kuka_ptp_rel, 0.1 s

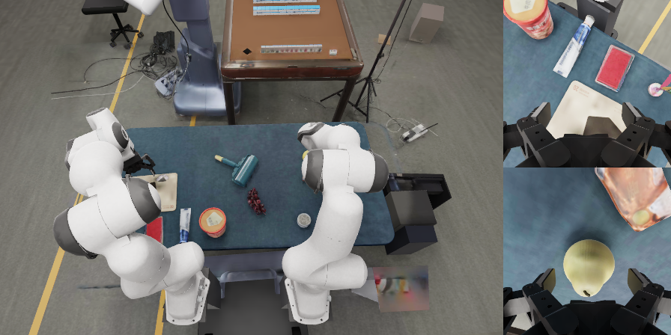R joints -7 23 -1 -126 43 160 53, 590 -341 82, 28 19 -94, -55 84 0, 85. L joints 23 -2 4 -128 -3 104 129, 376 427 247, -31 -21 -93, -55 84 0, 85. Camera -154 -42 1238, 50 1 -86, -1 -100 -2

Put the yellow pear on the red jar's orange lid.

R: PTP_REL {A1 -0.18, A2 1.05, A3 0.42, A4 0.59, A5 0.49, A6 0.51, A7 -0.44}
L: PTP_REL {A1 -0.02, A2 0.31, A3 -0.03, A4 0.27, A5 -0.02, A6 -0.08, A7 0.01}
L: GRIP(84.9)
